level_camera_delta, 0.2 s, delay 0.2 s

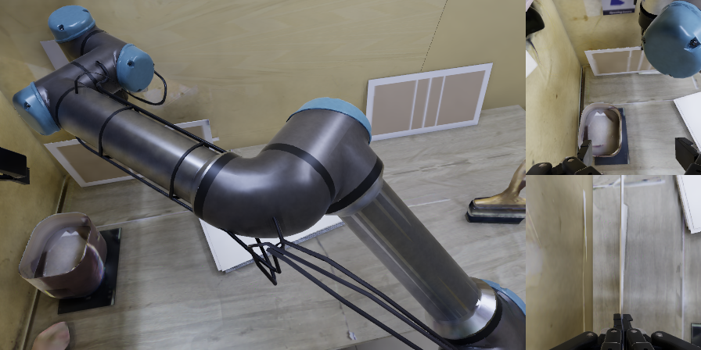R -358 573 652, -3 99 17, 19 17 -97, 4. L -388 358 306, -7 87 48, 99 -1 16, 88. Camera 787, -2 75 66, 100 3 0

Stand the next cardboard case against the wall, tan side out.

R501517501500500500527
